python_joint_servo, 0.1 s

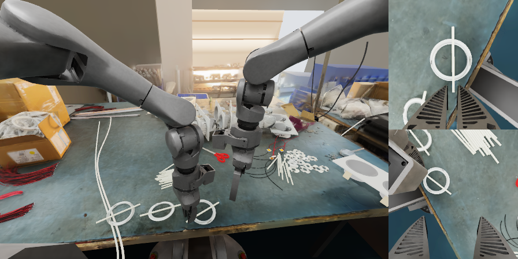R joints 43 -30 -134 -113 107 -58 7, 155 -129 132, 0 0 -100, 93 -37 0, 118. L joints -25 19 129 -110 -135 48 29, 95 42 29, -1 0 -100, -86 -51 1, 21. Base. Camera -236 23 587, 86 -1 -50, -1 -100 0
right.servo_j([0.753, -0.515, -2.339, -1.980, 1.859, -1.020, 0.118])
right.gripper.move(0.118)
left.servo_j([-0.429, 0.328, 2.249, -1.928, -2.352, 0.837, 0.500])
left.gripper.move(0.021)
base.move(0.000, 0.000, 0.000)

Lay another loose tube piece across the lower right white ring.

right.gripper.move(0.120)
left.servo_j([-0.489, 0.360, 2.238, -1.967, -2.384, 0.868, 0.500])
left.gripper.move(0.023)
base.move(0.000, 0.000, -0.001)
